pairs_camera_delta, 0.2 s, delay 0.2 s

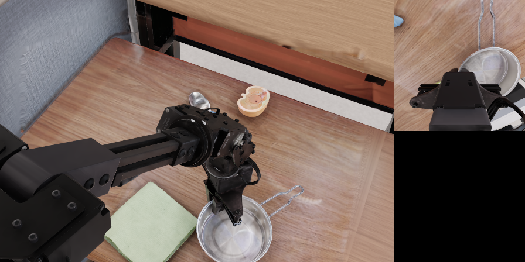R 31 97 613, 0 59 80, 40 74 -54, 6. Camera 607, 0 -59 -81

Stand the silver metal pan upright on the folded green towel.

position x=+1 y=-4 z=-3 rotation rx=+0.2 ry=+1.3 rz=-0.1 grip=-6
